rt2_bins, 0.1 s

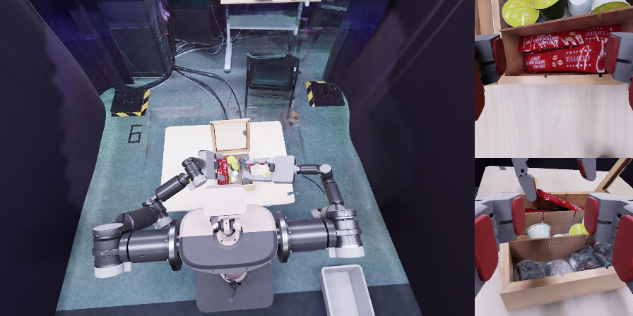R 450 -117 161, 24 89 -38, 97 -21 10, 68. L 500 36 111, 35 -30 -89, -92 3 -38, 106. Camera -159 -17 1466, 47 -3 -88, -7 -100 0

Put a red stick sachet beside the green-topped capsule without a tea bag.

0 128 128 128 128 128 128 85 128 128 129 128 125 128 1
